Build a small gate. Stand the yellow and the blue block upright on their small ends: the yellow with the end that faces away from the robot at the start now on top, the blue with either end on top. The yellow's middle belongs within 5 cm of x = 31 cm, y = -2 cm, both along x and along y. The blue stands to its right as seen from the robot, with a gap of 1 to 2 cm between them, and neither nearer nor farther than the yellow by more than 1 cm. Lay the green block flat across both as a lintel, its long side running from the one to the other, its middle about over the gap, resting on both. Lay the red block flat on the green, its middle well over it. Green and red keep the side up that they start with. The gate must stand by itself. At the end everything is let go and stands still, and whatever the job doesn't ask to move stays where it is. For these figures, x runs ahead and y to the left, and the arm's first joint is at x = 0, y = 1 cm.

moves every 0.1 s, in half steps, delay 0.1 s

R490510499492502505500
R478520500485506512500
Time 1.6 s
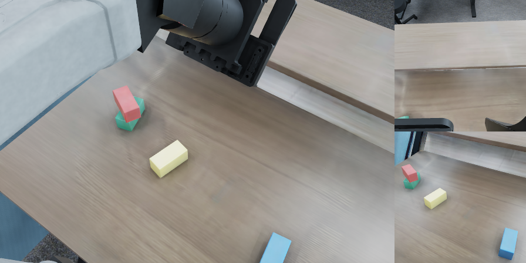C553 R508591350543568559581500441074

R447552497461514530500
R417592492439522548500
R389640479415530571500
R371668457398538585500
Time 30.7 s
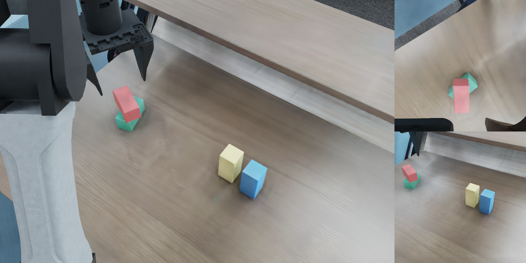C553 R465624371499600500589501546074

R502504498
hold
hold
hold
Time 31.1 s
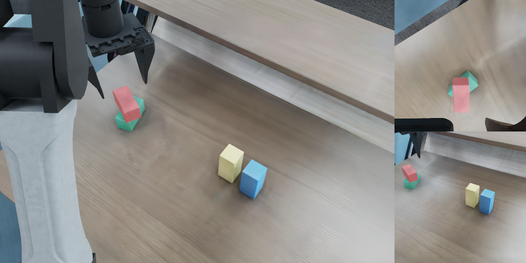C553 R465625371499600498589501546074

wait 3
R495514509
R493530515
R492552517502498500500
R492570519
R491574513
R495574507
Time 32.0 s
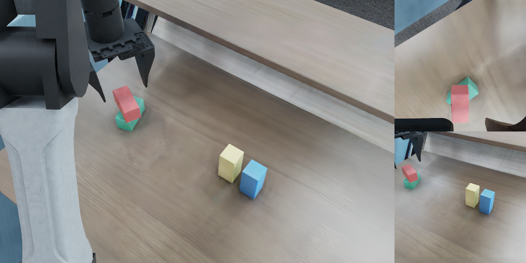C553 R465633372499600498588501547074

R497556506502500500481
R497540506504500500481
R496526504504500500492
R496520500502500500509
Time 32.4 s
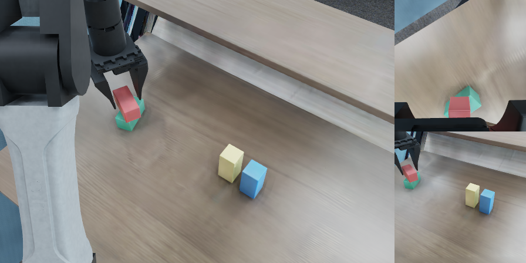C553 R465637373499600500588501547055

R496518496
R498516496
R497512494
R498506498
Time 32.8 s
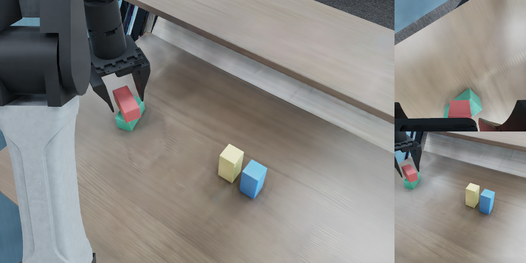C553 R465639373499600499588501547054

hold
hold
hold
hold
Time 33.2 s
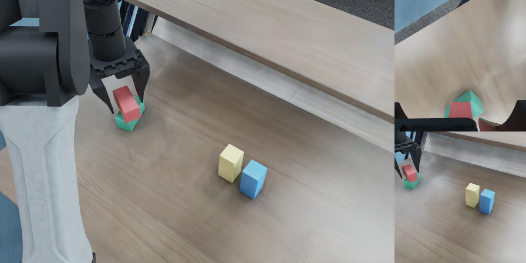C553 R464639373500600500588500547054

hold
R500498498500500500460
R500498498500500500460
R500498498500500500460
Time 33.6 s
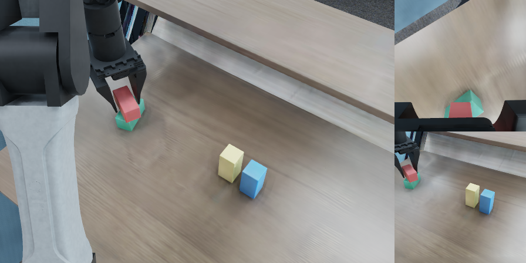C553 R464639373500600499588501547026

R500498500500500500475
R500498500500500502475
R500498500500500502475
R500488500
R500478500
R502456498
R504434498
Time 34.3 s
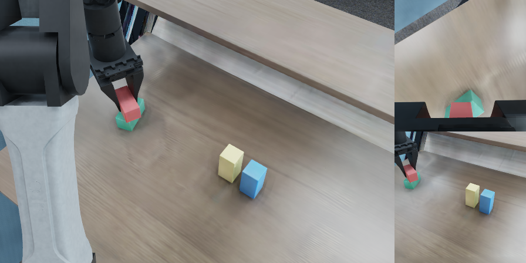C553 R464639373500600499588501547026

R525432487
R544438473
R573470448
R599500426
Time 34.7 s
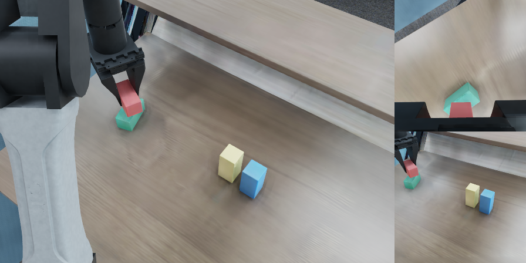C553 R468634370500600499588501547026

R591536430
R576558460506496499490
R544550498512492499490
R522536520516490498490
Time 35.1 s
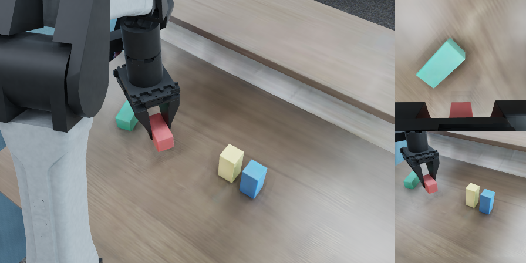C553 R481643356498600493590505544026

R513516531518492498490
R511510527514496499490
R508506517510496499490
R505504514506498499490
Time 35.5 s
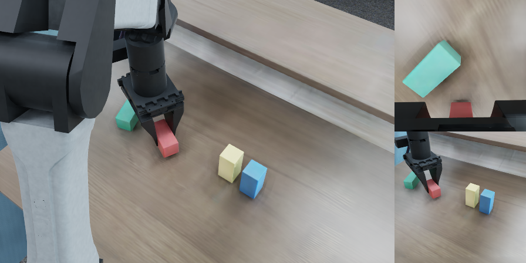C553 R482645358499600498589502546026

R505506508
R505508506
R505508506
R504506504
